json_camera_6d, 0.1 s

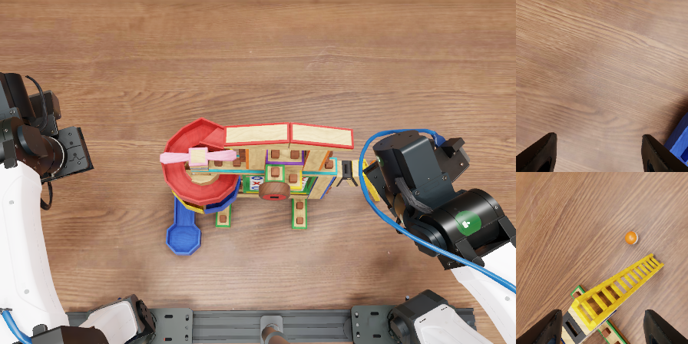R 219 0 713, 6 -27 96, 63 76 17, 51. L -317 -22 726, -10 1 99, 95 -30 10, 53. Camera 910, 2 -31 -95
{"right": {"position": [0.219, 0.000, 0.713], "rotation": [0.776, -0.592, -0.217, 0.627, 0.760, 0.171], "gripper": 0.051}, "left": {"position": [-0.317, -0.022, 0.726], "rotation": [-0.304, -0.952, -0.019, 0.947, -0.305, 0.103], "gripper": 0.053}}

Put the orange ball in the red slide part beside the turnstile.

{"right": {"position": [0.228, -0.034, 0.722], "rotation": [0.696, -0.709, -0.119, 0.719, 0.686, 0.116], "gripper": 0.050}, "left": {"position": [-0.317, -0.021, 0.726], "rotation": [-0.304, -0.952, -0.019, 0.947, -0.305, 0.103], "gripper": 0.053}}
